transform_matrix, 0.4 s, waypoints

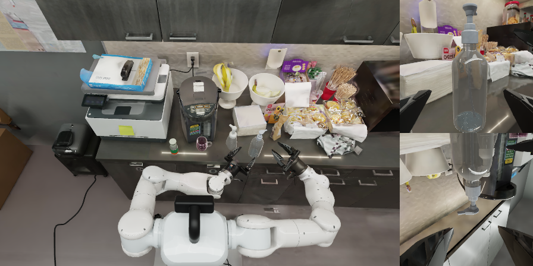R 451 -396 180, 63 73 28, -76 65 1, 51. L 453 -255 98, 74 -67 0, -67 -74 0, 85. Camera -174 -25 1209, 57 2 -82, 2 -100 -1
right matrix: 0.180 -0.757 0.628 0.451 0.217 0.654 0.725 -0.396 -0.960 0.006 0.281 0.180; gripper: 0.051
left matrix: 0.002 -0.671 0.742 0.453 0.002 -0.742 -0.671 -0.255 1.000 0.003 0.000 0.098; gripper: 0.085

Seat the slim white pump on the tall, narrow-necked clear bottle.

right matrix: 0.180 -0.757 0.628 0.451 0.216 0.653 0.726 -0.397 -0.960 0.005 0.282 0.182; gripper: 0.052
left matrix: -0.003 -0.670 0.742 0.453 -0.001 -0.742 -0.670 -0.256 1.000 -0.003 0.002 0.099; gripper: 0.086
